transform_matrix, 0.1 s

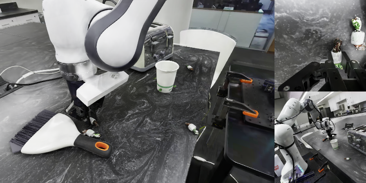R 592 325 15, -1 1 -100, 21 98 0, 21. Camera 305 581 385, 35 -73 -59, -90 -43 0
matrix: -0.979 0.206 -0.005 0.592 0.206 0.979 0.006 0.325 0.006 0.005 -1.000 0.015; gripper: 0.021

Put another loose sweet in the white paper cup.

matrix: -0.977 0.212 -0.006 0.586 0.212 0.977 0.006 0.316 0.007 0.005 -1.000 0.033; gripper: 0.000
